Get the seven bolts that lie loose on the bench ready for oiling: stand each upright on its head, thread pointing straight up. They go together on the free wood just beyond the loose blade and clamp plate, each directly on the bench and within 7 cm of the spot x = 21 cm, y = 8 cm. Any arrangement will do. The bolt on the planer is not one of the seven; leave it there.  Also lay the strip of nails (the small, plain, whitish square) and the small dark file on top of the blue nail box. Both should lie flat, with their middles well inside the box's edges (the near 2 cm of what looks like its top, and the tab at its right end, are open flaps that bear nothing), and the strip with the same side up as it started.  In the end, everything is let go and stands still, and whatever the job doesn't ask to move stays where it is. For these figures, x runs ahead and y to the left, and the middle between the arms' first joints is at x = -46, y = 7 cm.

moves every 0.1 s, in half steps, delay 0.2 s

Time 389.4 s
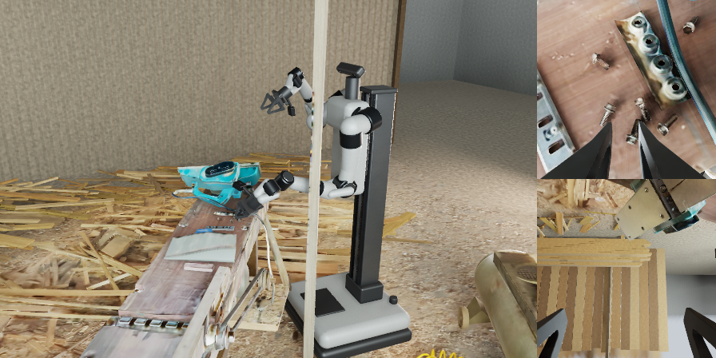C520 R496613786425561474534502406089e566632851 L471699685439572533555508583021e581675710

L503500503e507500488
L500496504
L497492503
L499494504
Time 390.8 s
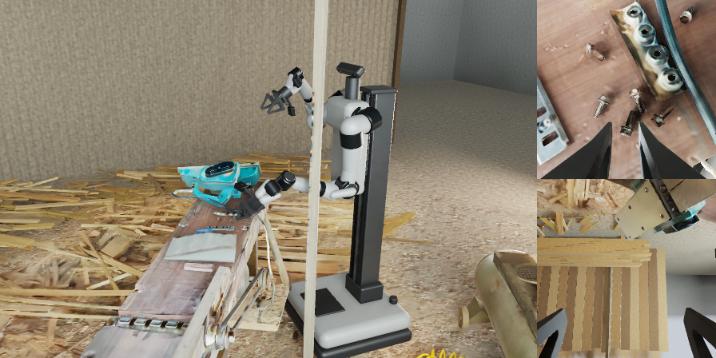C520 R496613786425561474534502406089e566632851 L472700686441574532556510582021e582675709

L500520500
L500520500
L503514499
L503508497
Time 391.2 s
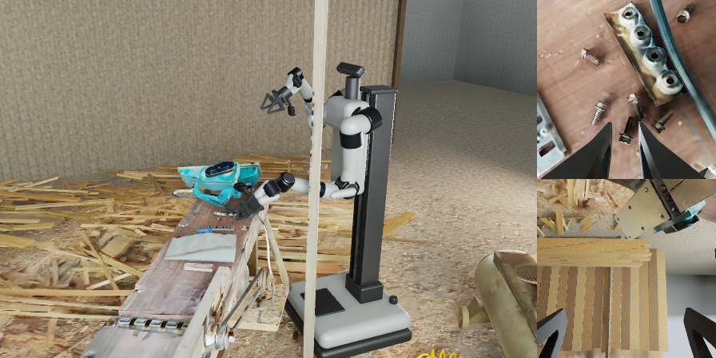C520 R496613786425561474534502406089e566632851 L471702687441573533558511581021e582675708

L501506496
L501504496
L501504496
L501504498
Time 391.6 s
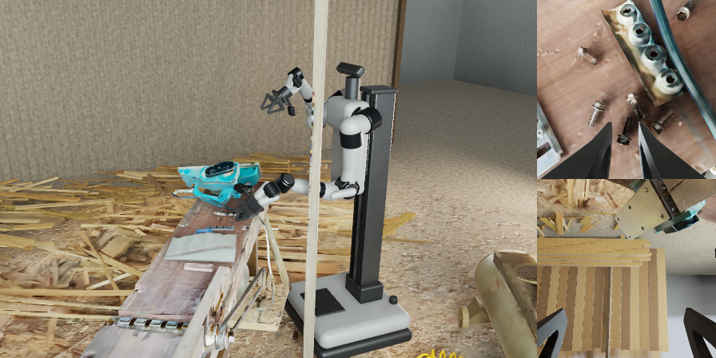C520 R496613786425561474534502406089e566632851 L471702687441574533558511580021e582675708

L501504498
hold
hold
hold
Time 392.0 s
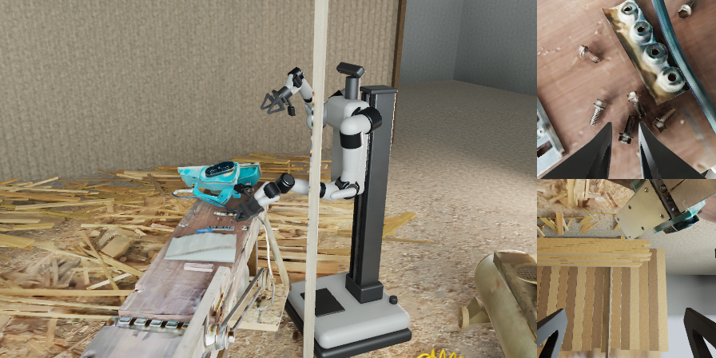C520 R496613786425561474534502406089e566632851 L471703686441574533558511580022e582675708

hold
L502504501501498498487
L502506501501498498487
L502504501500500500493
hold
L503490499
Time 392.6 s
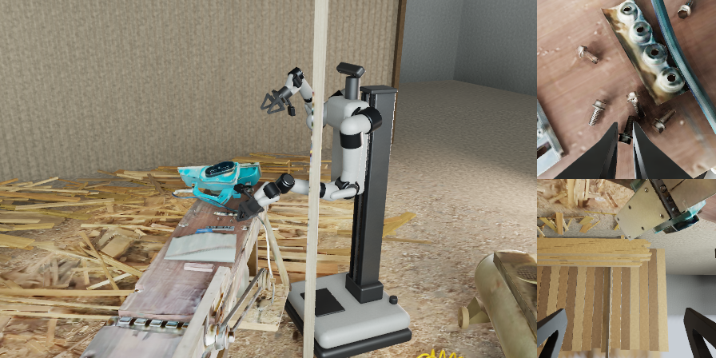C520 R496613786425561474534502406089e566632851 L471703687441573533559511580012e582675708

L501474498
L499470502
L499470502
L498478506
L498486506
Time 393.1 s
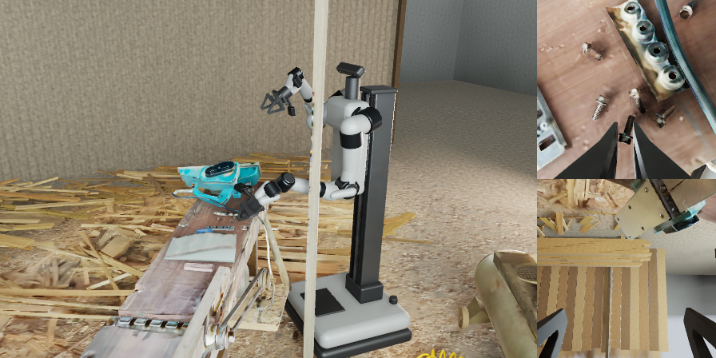C520 R496613786425561474534502406089e566632851 L471701686441574533557510581012e582675708

L498490506
L498490506
L499490504
L499490504
L499490504
L497494501
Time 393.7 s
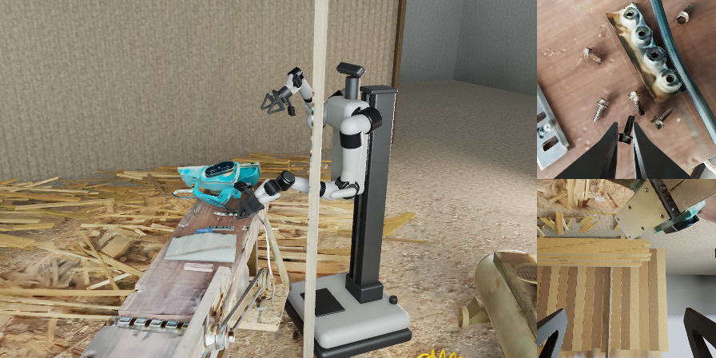C520 R496613786425561474534502406089e566632851 L471699686441574533558510581012e582675708

L499498502
hold
hold
hold
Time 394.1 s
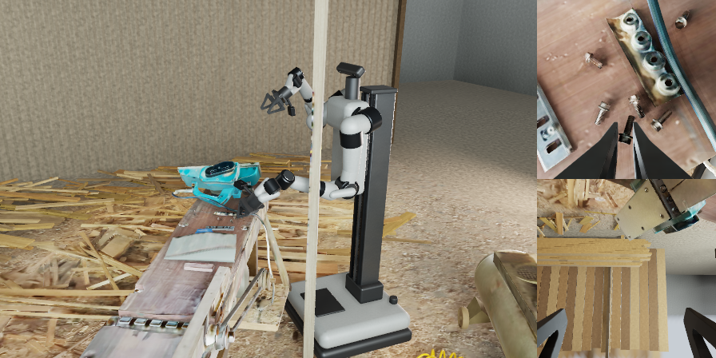C520 R496613786425561474534502406089e566632851 L471699687441574533558510581012e582675708

L500500500e498500499
L497496497497502501500e497500501
L493492495492506504500e495498502
L488486493486512508500e492498505
L484482492484514509500e488498508
L483480489481514510500e486496510
L483480489479518509500e486496510
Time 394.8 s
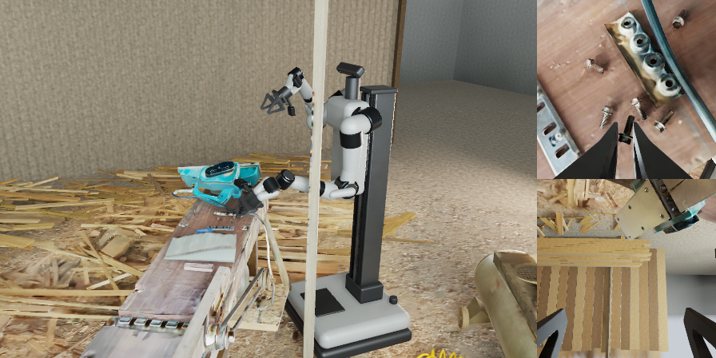C520 R496613786425561474534502406089e566632851 L469696686440574530564522574012e580675709

L484482492478520509500e483496511
L486484491473522509500e483496513
L487484495471526509500e483496513
L489488494470526506500e480494514
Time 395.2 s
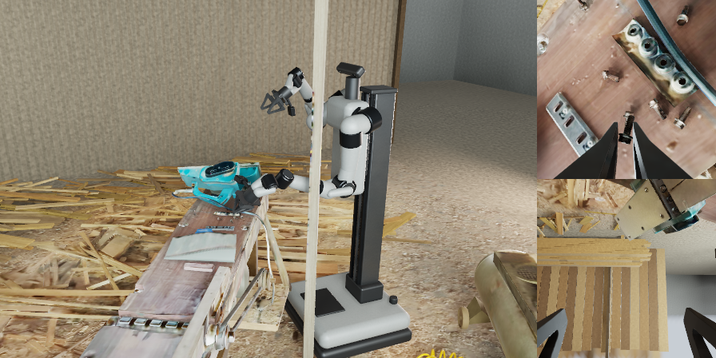C520 R496613786425561474534502406089e566632851 L467692684439575526571537560012e578674711

L491492495471526504500e480494514
L494494500469528503500e480492514
L498500499470530502500e480492514
L502504501470530500500e480492514
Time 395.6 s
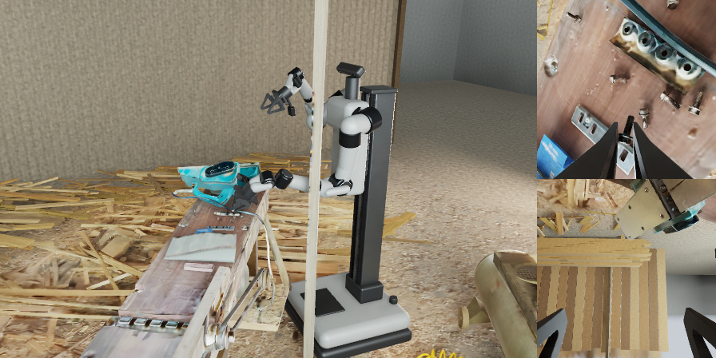C520 R496613786425561474534502406089e566632851 L465690684442579520579550534012e575673713

L504508500469528497500e480492514
L505510504470530495500e480492514
L508512503472530494500e480490514
L512514502474528495500e482490515
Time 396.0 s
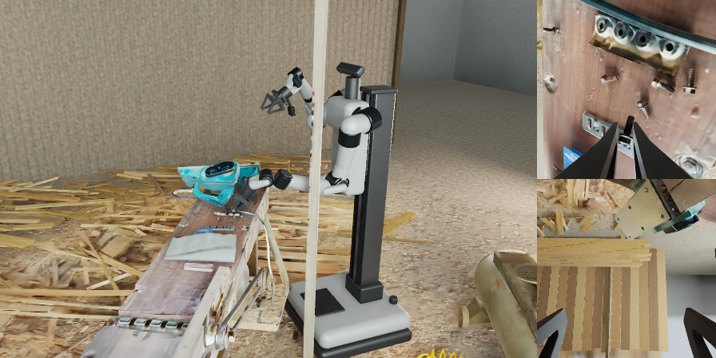C520 R496613786425561474534502406089e566632851 L466692684447584514585553503012e572672716

L514516503477526494500e484492513
L514518503479524492500e485492512
L515520501482522491500e486492510
L513516500483520494500e486492510
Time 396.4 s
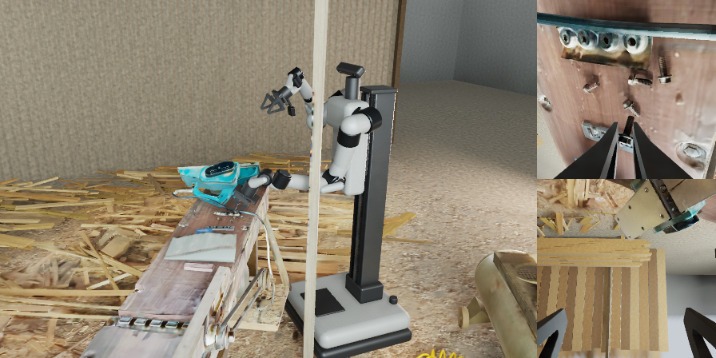C520 R496613786425561474534502406089e566632851 L470695685453588507585547477012e569670718

L511512500487518495500e488492508
L510510502491514495500e490494505
L508510501493510495500e492496504
L504506501496506499500e494496504
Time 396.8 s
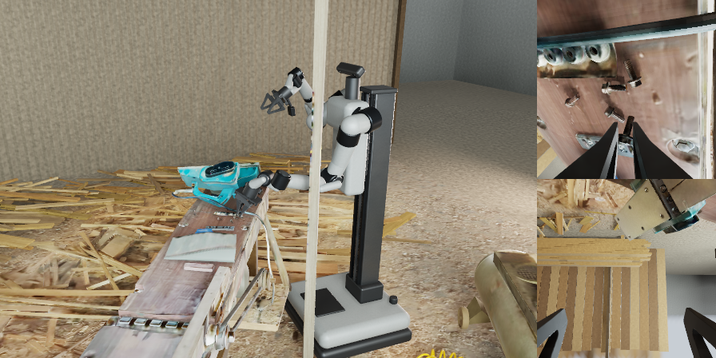C520 R496613786425561474534502406089e566632851 L472698685458591503583540461012e567669719

L500504500e497498503
hold
hold
hold
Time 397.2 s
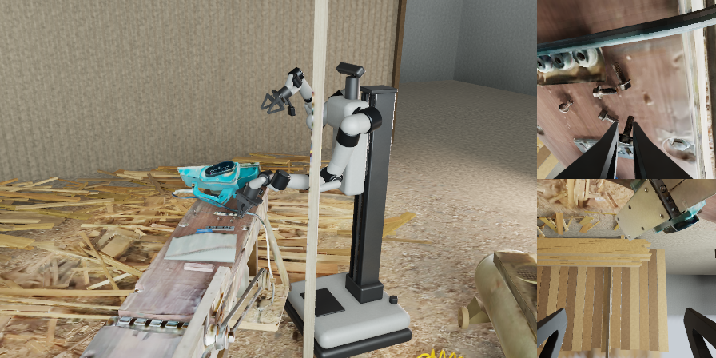C520 R496613786425561474534502406089e566632851 L473698685459591502583538459012e566669720

hold
hold
hold
hold
hold
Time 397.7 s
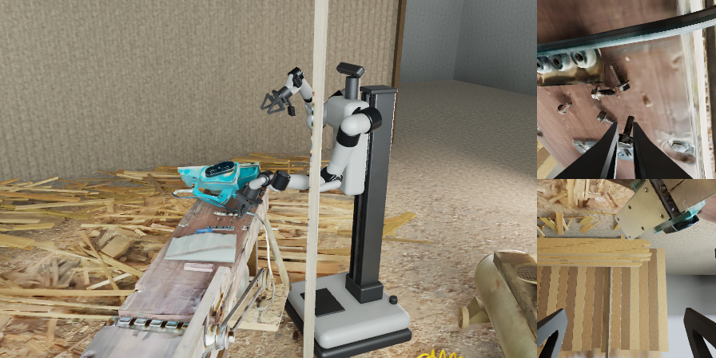C520 R496613786425561474534502406089e566632851 L473699685459591502583538459012e566669720

L499506502
L499512502
L502516501
L502514501
L503510499
L503506499
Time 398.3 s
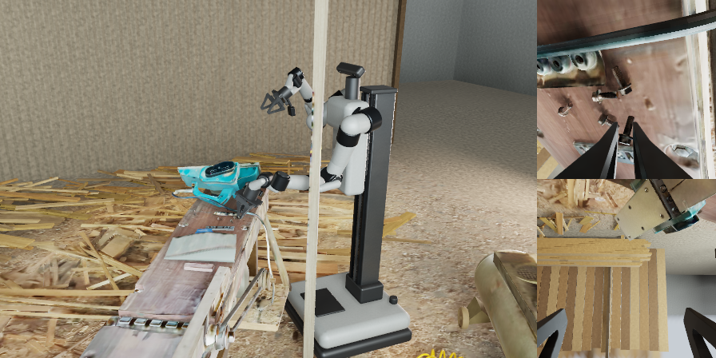C520 R496613786425561474534502406089e566632851 L472700685458591503582539458012e566669719

hold
hold
hold
hold
hold
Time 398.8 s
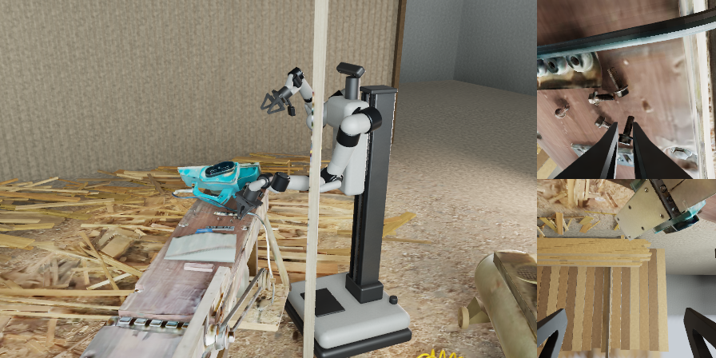C520 R496613786425561474534502406089e566632851 L473701684459591503582539458012e567669719

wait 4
L500500500500500500508
L500500500500500500508
L500500500500500500506
hold
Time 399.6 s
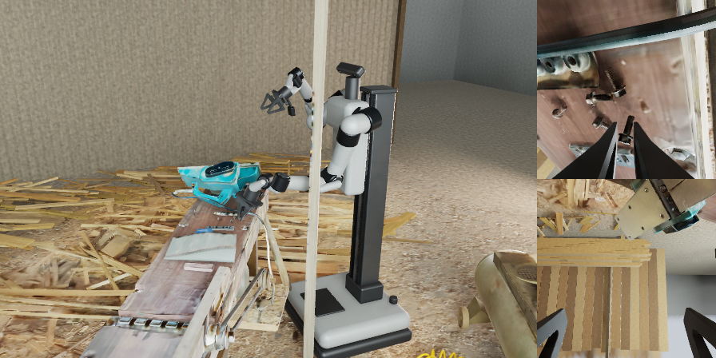C520 R496613786425561474534502406089e566632851 L473701684459591502583538459018e567669719

hold
hold
L499486502
L499474502
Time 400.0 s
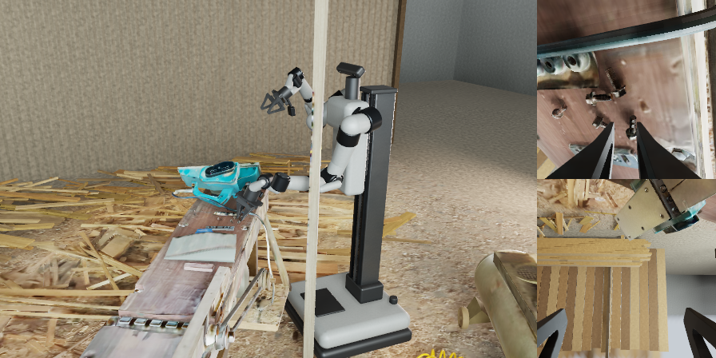C520 R496613786425561474534502406089e566632851 L473701684459591502583538459018e567669719

L500472500
L498472499
L498482499
L498488499
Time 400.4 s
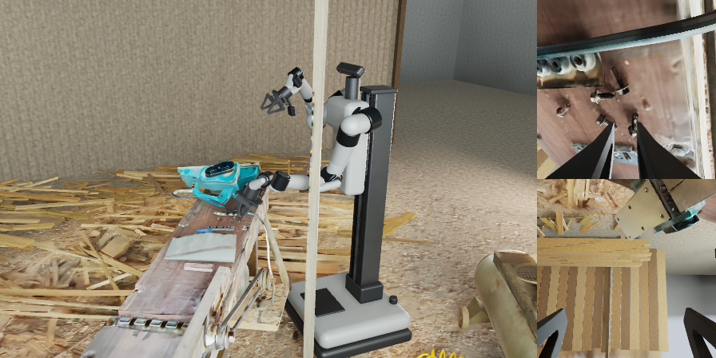C520 R496613786425561474534502406089e566632851 L473699685460592503583538459018e566669720

L499492497
L499490497
L499492497
L499492497
L499492497
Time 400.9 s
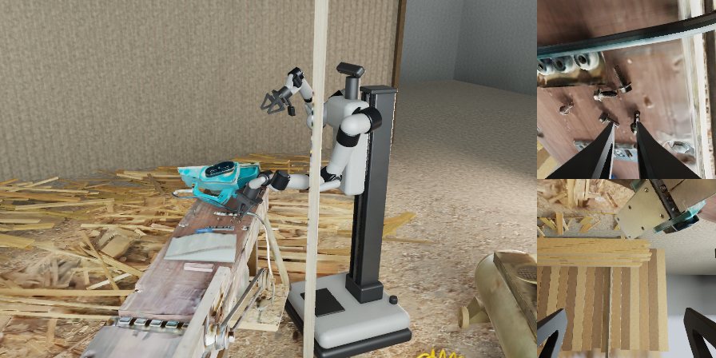C520 R496613786425561474534502406089e566632851 L473698685460592503583538459018e566668720

L501496498
hold
hold
hold
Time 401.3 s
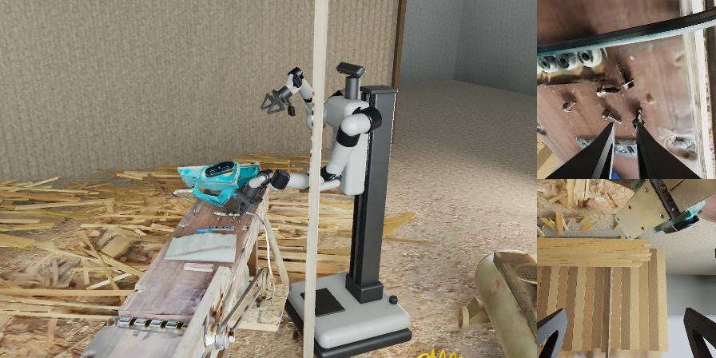C520 R496613786425561474534502406089e566632851 L473697685459591503583538458018e566668720

hold
L498498499e501500496
L494496500496498499500e504502489
L488494498491496497500e511506476
L485492501485496494500e518510464
L484494498481492493500e519510454
L485498499477490494500e524508447
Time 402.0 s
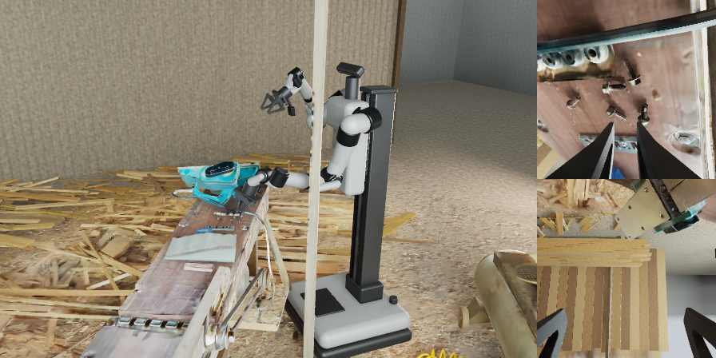C520 R496613786425561474534502406089e566632851 L471695685461592498584535459018e567669716

L492502499475490493500e527506439
L496508499474490495500e530504434
L504516495474488497500e531500433
L510522495473490499500e532496435
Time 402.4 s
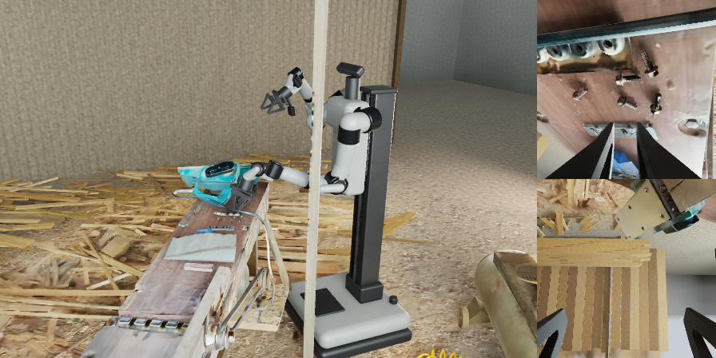C520 R496613786425561474534502406089e566632851 L468693686465592481589526461018e572670706

L516524491474490501500e531492439
L519524490476492502500e527490444
L519522488480494501500e522488453
L515518488485496501500e516490463
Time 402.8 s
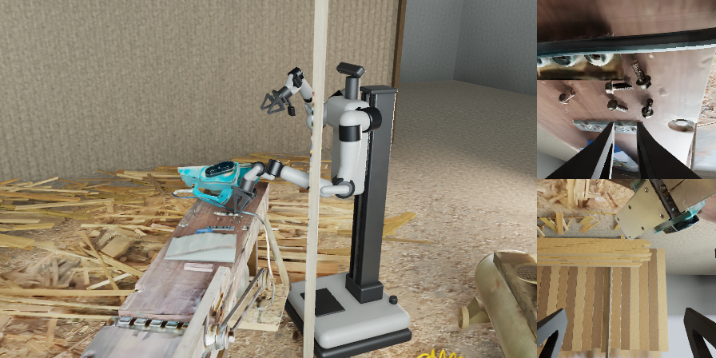C520 R496613786425561474534502406089e566632851 L471697686467587464591519464018e577669695

L508512490490496503500e511492476
L502506494e506496489
L501504498
L499504497
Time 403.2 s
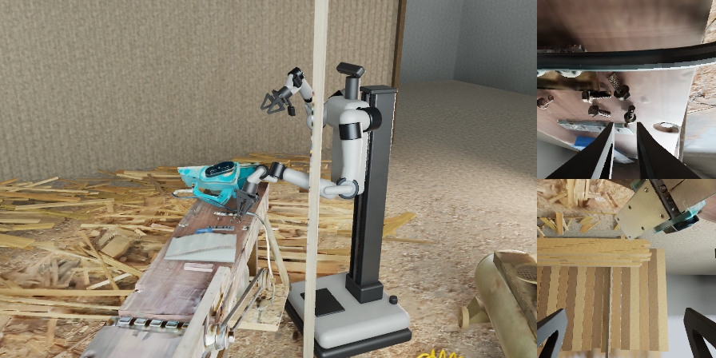C520 R496613786425561474534502406089e566632851 L473699685468585457592518466018e579668689

L498504499
L500504500
L500504500
hold
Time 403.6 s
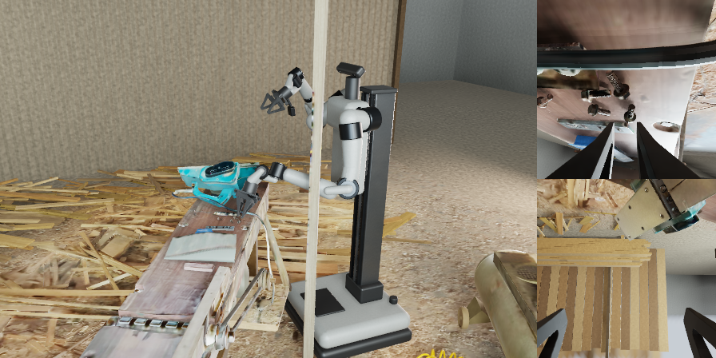C520 R496613786425561474534502406089e566632851 L473699685467584457592518466018e580668689

hold
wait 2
L503506499498502493500
L503510499496502488500
L502512501497502490500
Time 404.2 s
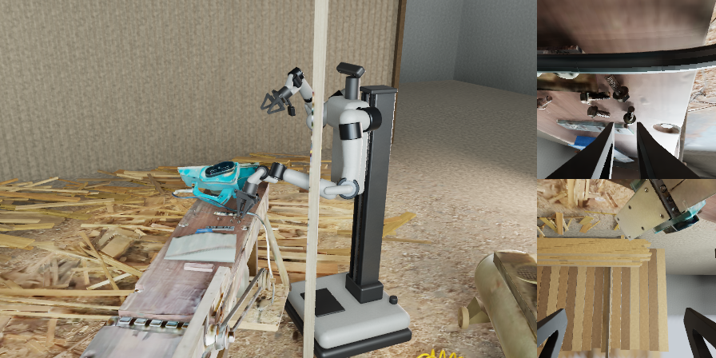C520 R496613786425561474534502406089e566632851 L473700684468584456592517465018e579667689

L503512503
L500512504
L500510506
L500506506
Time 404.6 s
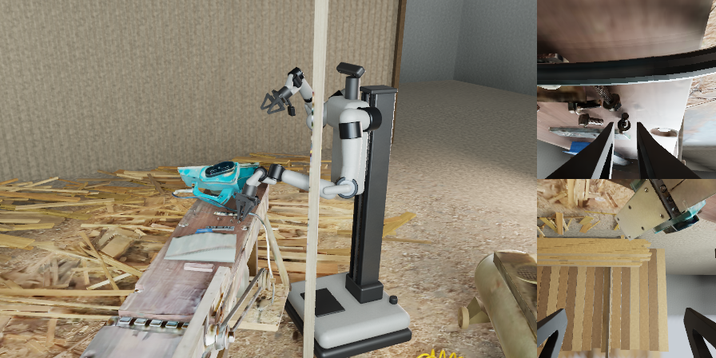C520 R496613786425561474534502406089e566632851 L474702683471584455593513465018e578667688

L497500508
L498498506
L498500506
L498500506
L498500506
hold
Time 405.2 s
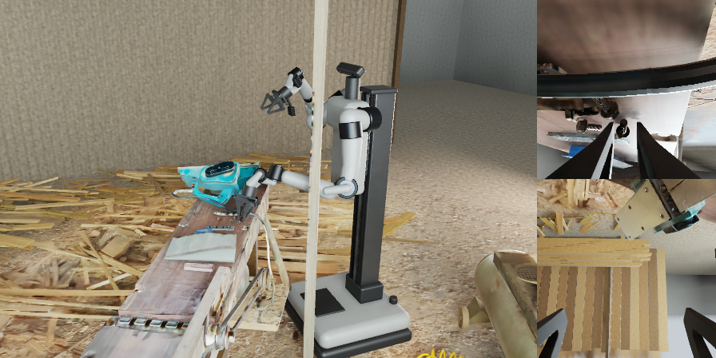C520 R496613786425561474534502406089e566632851 L473703683471585455593513465018e578667688

hold
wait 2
L500500496500500500491
L495500490500500500491
L495500485
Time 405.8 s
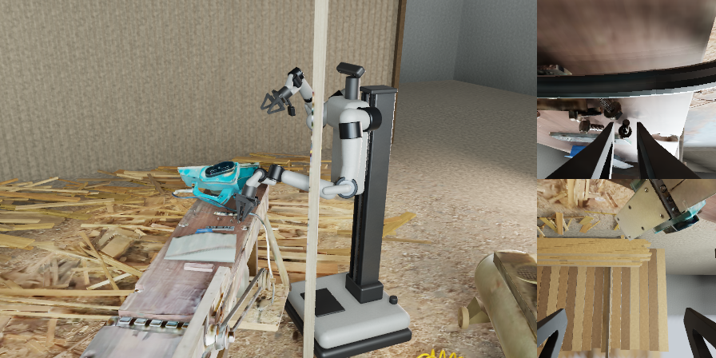C520 R496613786425561474534502406089e566632851 L473703684471585455593513464014e578667689

L498502489
L499504491
L498504493
L498502493
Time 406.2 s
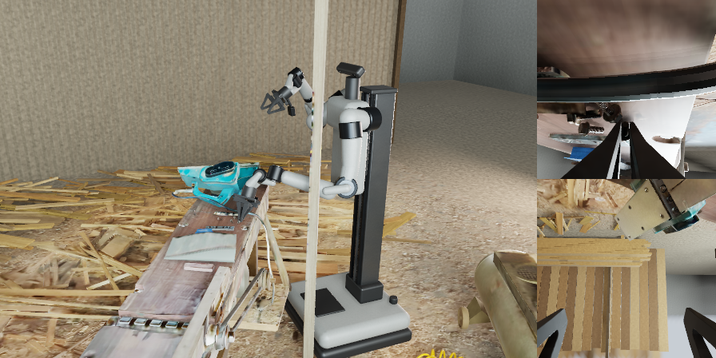C520 R496613786425561474534502406089e566632851 L473703683471585455592512464007e578667688

L501500492
L501500492
L501500492
L500500494
L500500496
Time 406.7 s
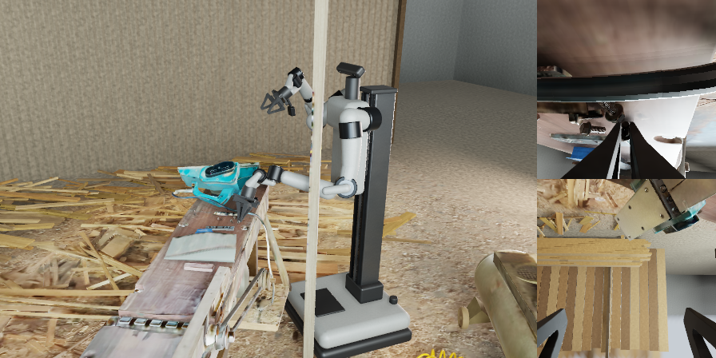C520 R496613786425561474534502406089e566632851 L472703683471585455592513464007e578667688

hold
hold
L501502498500500500495
L501502498500500500495
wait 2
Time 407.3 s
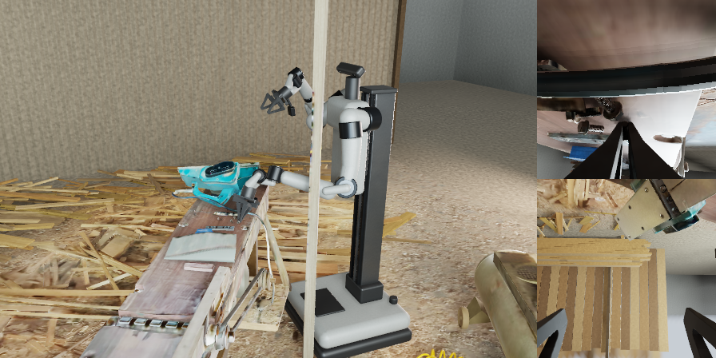C520 R496613786425561474534502406089e566632851 L472703682471584455592513464005e578667688

L501486503
L501472503500498500506
L498468512509494503500
L491464520516492508500
L485466524526490510500
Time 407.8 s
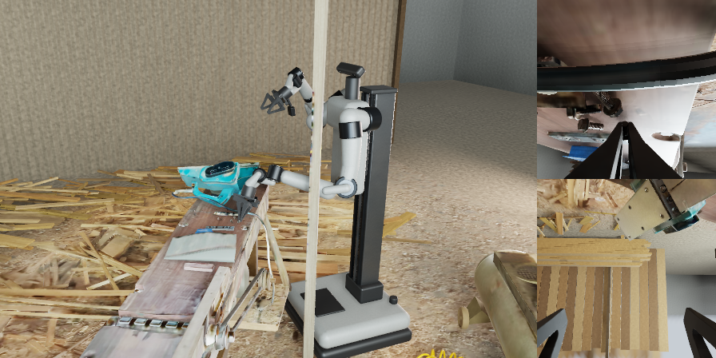C520 R496613786425561474534502406089e566632851 L472700683471586458593515466005e577667689

L483472528533492508500
L479478522535490509500
L473480520536490511500
L470484519538488512500
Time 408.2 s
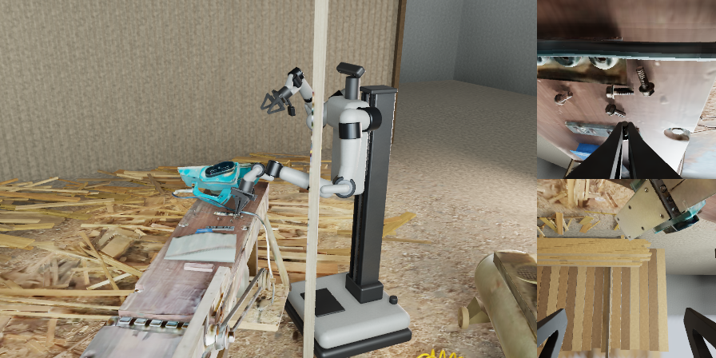C520 R496613786425561474534502406089e566632851 L469696687468591473593525475005e575667692

L466486517538488512500
L465492515536488511500
L462494510536486513500
L461494503535484515500e483494506
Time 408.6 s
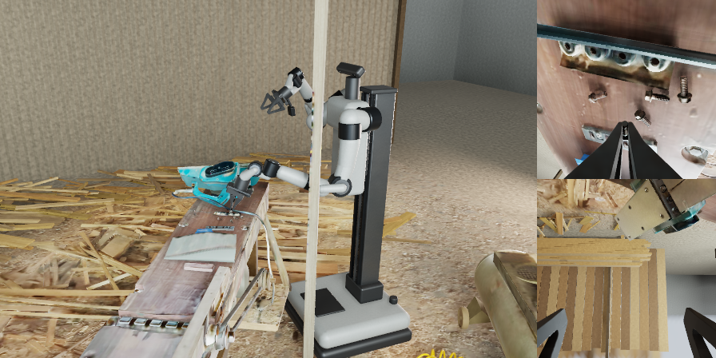C520 R496613786425561474534502406089e566632851 L461694690461592498592539494005e571667696

L460494498533484514500e483492505
L460494492531482514500
L459490489532480516500
L459492496532482518500
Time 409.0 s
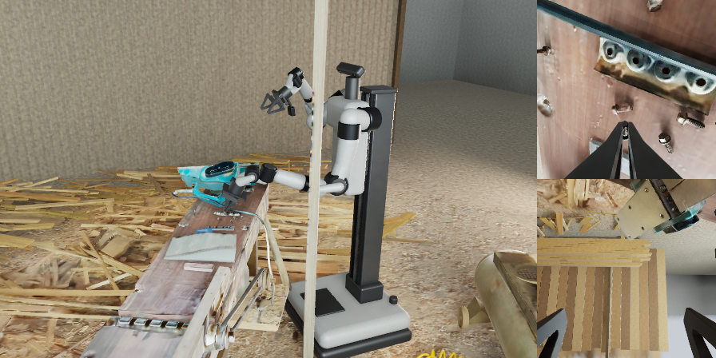C520 R496613786425561474534502406089e566632851 L455695689454588512588545513005e568667699

L460496492532482516500
L460494494531480514500
L459488496531480515500
L459484502531478515500
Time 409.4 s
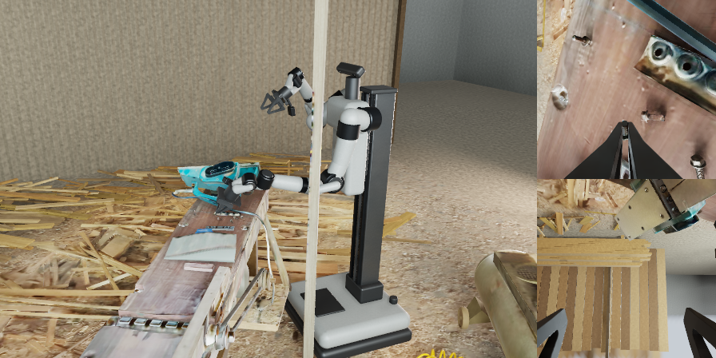C520 R496613786425561474534502406089e566632851 L448695687442578524580548535005e564665702

L464488500531478514500
L463488508532478512500
L463486508531476509500
L462484511531476507500
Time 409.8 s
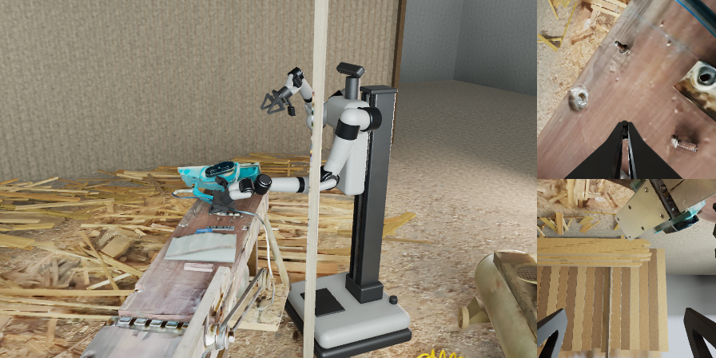C520 R496613786425561474534502406089e566632851 L440694687430565530567544560005e559663708

L464484512531478507500
L465486515532478505500
L465488515533476504500
L466492517532478501500
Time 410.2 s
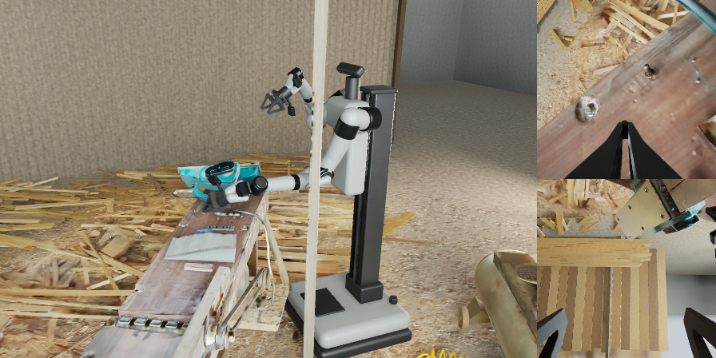C520 R496613786425561474534502406089e566632851 L434694688423556531554530579005e554659712

L468496516532478501500
L473504516530480500500e482480498
L477510515526484499500e485484488
L487508506513492499500
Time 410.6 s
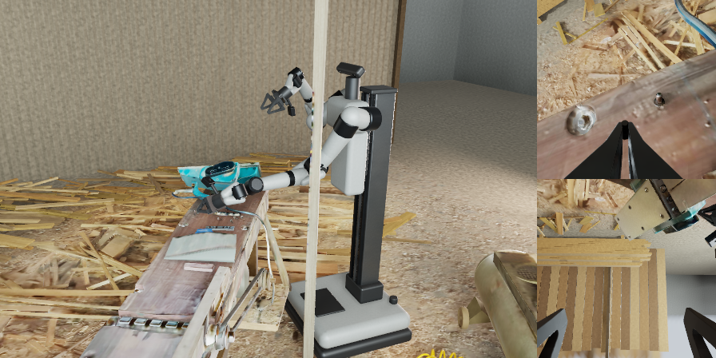C520 R496613786425561474534502406089e566632851 L428695692418548531541510591005e550655714

L492506499507494498500
L492506497506492500500
L492510504509494499500
L492506505508496501500e495494483
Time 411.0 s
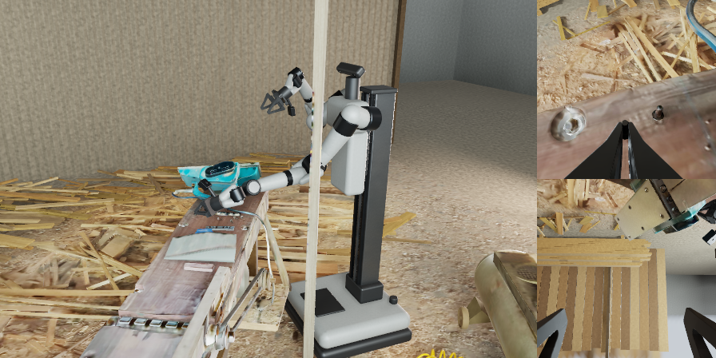C520 R496613786425561474534502406089e566632851 L427699692418548531536503593005e548653713

L491500501e499496478
L496506494
L500510494
hold
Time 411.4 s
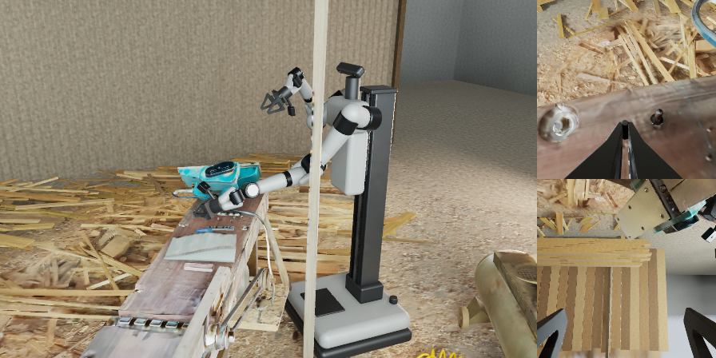C520 R496613786425561474534502406089e566632851 L426700693417547531535500594005e547652711

L500498496
L500498494
L500498496
L500498496
L500498494
L500498496
L500498496
hold
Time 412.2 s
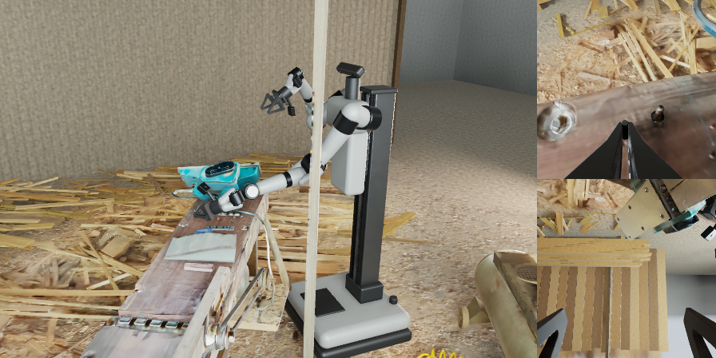C520 R496613786425561474534502406089e566632851 L426701693417547531535501594005e547652710

hold
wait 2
L500498500500500500514
L500500500500500500512
L499502502501500498508
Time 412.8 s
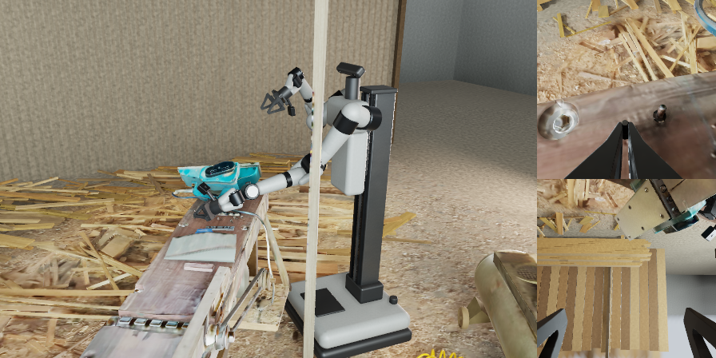C520 R496613786425561474534502406089e566632851 L426701693417547531535501594011e547652710

hold
hold
hold
L509490499
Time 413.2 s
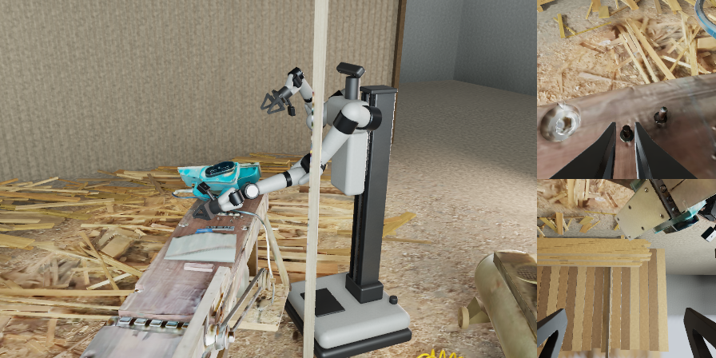C520 R496613786425561474534502406089e566632851 L425700693417546531535501594015e547652710

L517476495
L512476502
L504484512
L500490513
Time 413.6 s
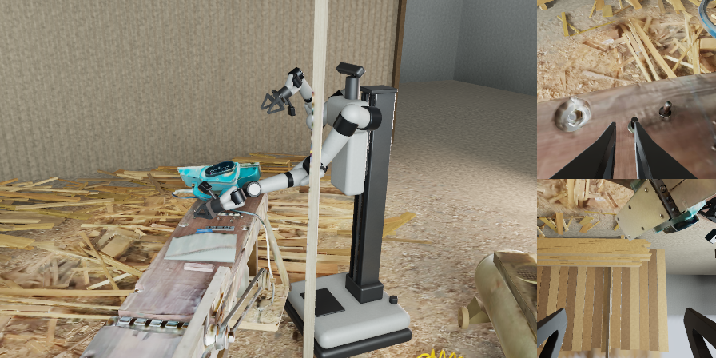C520 R496613786425561474534502406089e566632851 L428696690416546529533501594015e549655712

L501496509e505504493
L499496508e503504492
L499498502
hold
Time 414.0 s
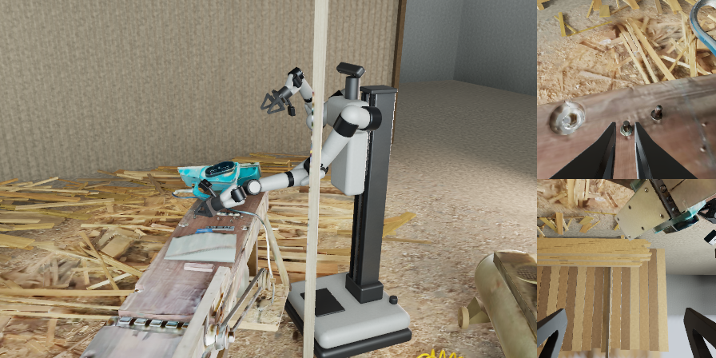C520 R496613786425561474534502406089e566632851 L428696693417547531535500594015e550655712

L498496499
hold
hold
hold
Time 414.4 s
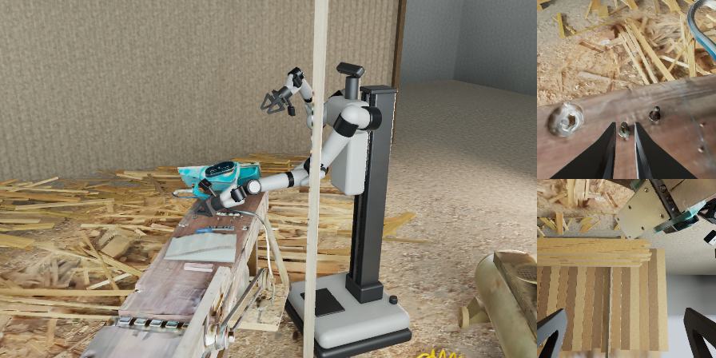C520 R496613786425561474534502406089e566632851 L428696692417547531535500594015e550656712

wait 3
L501498503497504501500e502502501
L504492506489514502500e504504500
L512488513475528499500e504506500
L520484516463540497500e507508498
L530490522456550492500e507508498
L546506515450554486500e510510497
